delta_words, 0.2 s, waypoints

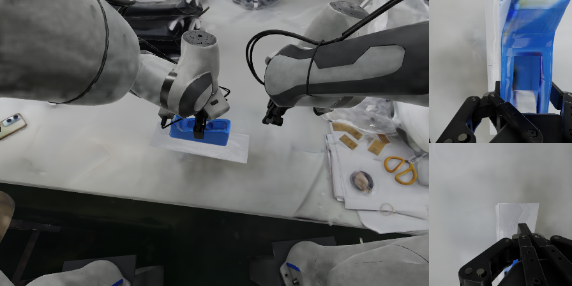R 186 522 360, -14 99 2, -16 -1 -99, 1. L -18 603 374, 0 100 -1, 17 1 98, 67. Camera 695, 4 88 47, 100 -4 0

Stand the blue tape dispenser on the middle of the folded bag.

R near 1 tipaway 0 close 1 L left 1 down 1 near 1 ccw 1 close 40
